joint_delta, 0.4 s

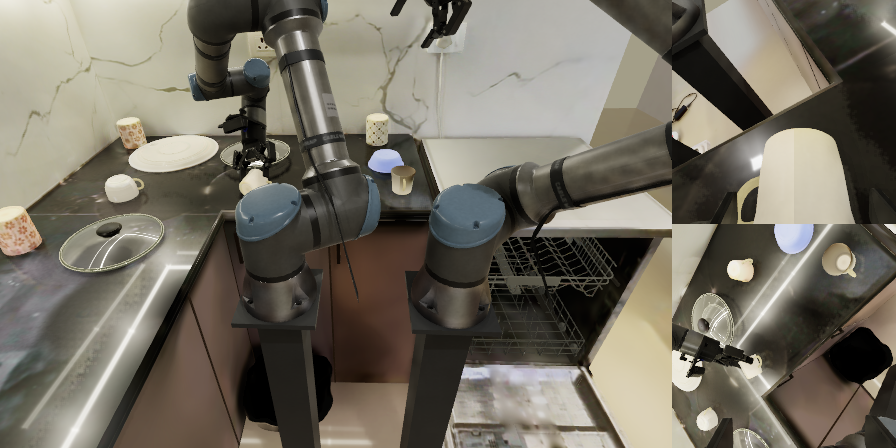R joints -43 -39 -112 -87 93 91, 251 -76 457, 33 42 -85, -59 -61 -53, 87. L joints -63 -125 -90 -98 105 -134, 438 328 36, -71 -7 -70, 27 89 -36, 87. Camera -560 5 579, 82 7 -57, 7 -100 -3

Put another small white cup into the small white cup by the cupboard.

L501504489510501502501
